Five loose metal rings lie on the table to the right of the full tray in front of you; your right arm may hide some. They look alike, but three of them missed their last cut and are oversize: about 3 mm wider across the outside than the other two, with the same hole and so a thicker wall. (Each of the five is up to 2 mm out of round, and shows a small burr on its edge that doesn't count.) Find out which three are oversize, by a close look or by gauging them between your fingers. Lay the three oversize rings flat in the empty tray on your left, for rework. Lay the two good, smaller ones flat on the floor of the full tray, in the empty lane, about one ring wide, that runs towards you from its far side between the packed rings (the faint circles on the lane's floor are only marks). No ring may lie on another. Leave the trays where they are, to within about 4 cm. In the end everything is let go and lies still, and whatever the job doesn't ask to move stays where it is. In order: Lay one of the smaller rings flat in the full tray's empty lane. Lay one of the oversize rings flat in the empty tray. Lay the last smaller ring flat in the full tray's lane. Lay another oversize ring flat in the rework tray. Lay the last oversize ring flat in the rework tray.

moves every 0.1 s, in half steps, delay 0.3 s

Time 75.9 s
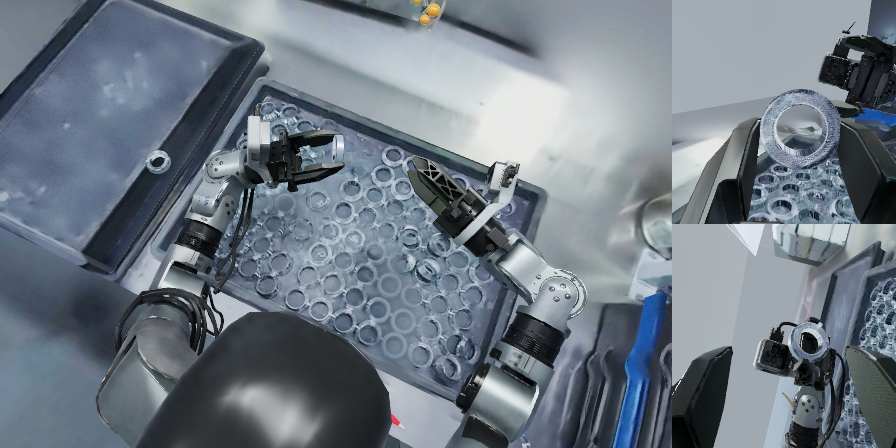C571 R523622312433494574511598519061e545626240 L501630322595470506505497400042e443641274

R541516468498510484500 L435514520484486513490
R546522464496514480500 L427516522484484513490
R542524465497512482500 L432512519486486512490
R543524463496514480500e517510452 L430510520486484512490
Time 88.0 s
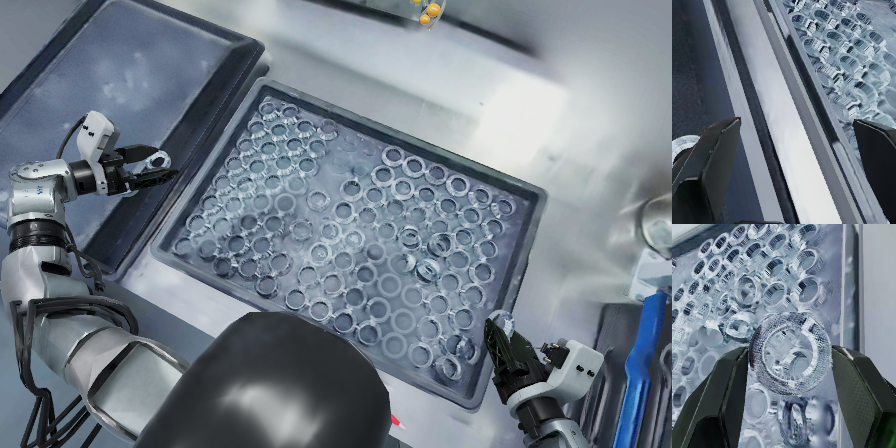C571 R555648266493551586581553475042e545632188 L431655331573548547565471429065e417621268

R472488546515492520490e494524544 L552472500518516480500
R470486549514492522490e493524551 L556474499518516480500
R472490542510492520490 L551476498514514481500
R472494542508490518490 L555474497516516481500
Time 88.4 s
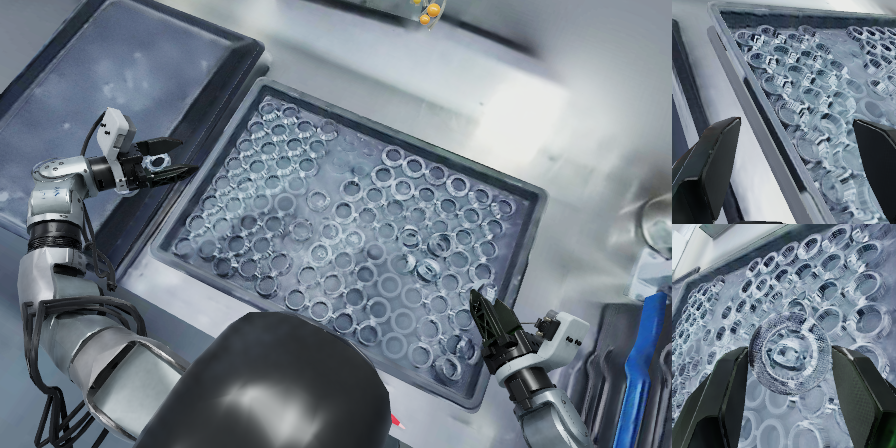C571 R549644276482539590576564488042e546635196 L442651331583535543553471420065e418624268

R465490547509488522490 L561472496517518478500
R470490543508490520490 L552476496516516481500
R472490542504490520490 L554476495514514481500
R468488543504488520490 L560474493516516481500
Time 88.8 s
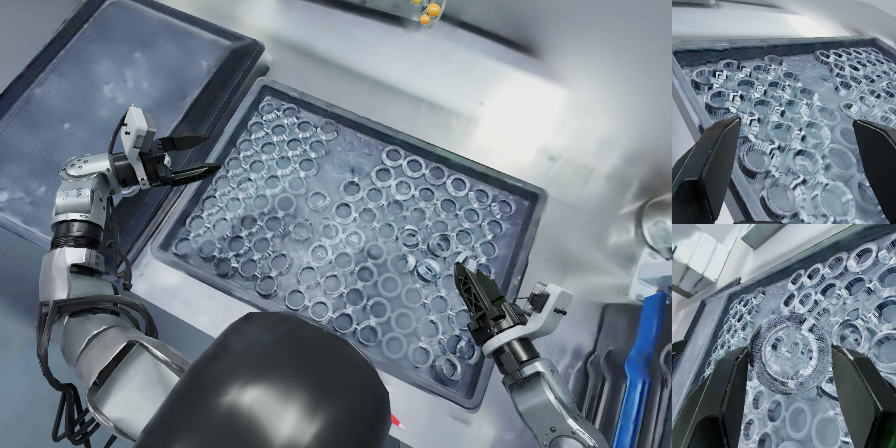C571 R542639285470527592567574500042e545638204 L453647331591520536541473413065e421628269

R470488538504488520490 L555476492516514481500
R471490534502488521490 L553474493516514481500
R471488536502488521490e489500548 L558474489518514480500
R473488533501488519490e487500547 L556476490516514481500
